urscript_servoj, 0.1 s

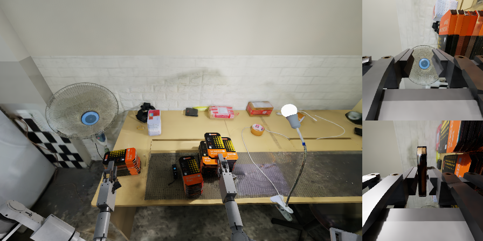R joints 105 -89 -140 -66 97 -64 25, 586 -200 245, 100 0 -3, -3 4 -100, 15. L joints 65 75 16 -72 47 112 -52, 559 350 213, 99 17 1, 2 -5 -100, 34. Torso joints 147. Base. Camera 103 0 920, 76 0 -65, 0 -100 0
servoj([1.8340, -1.5616, -2.4402, -1.1558, 1.6977, -1.1109, 0.4431]) # right
rq_move(203) # right
servoj([1.1392, 1.3020, 0.2729, -1.2574, 0.8141, 1.9462, -0.9104]) # left
rq_move(140) # left
set_torso([0.147])
set_base([0.000, 0.000, 0.0000])

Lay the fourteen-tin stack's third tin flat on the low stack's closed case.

servoj([1.8466, -1.5751, -2.4531, -1.1038, 1.6892, -1.1183, 0.4793]) # right
rq_move(255) # right
rq_move(137) # left
set_base([0.000, 0.000, 0.0003])
